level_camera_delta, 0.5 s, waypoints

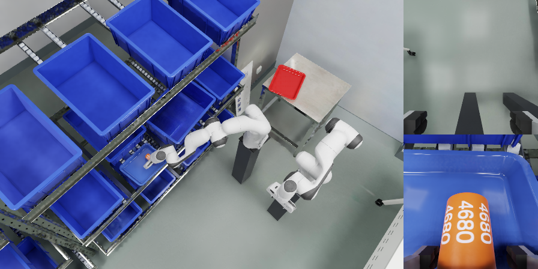R -409 2116 966, -38 87 31, 63 0 78, 64. L 469 1812 531, -2 100 -1, -66 0 75, 78. Camera 2126, -1 87 49, 100 1 0

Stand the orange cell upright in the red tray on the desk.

R496499501504500503436
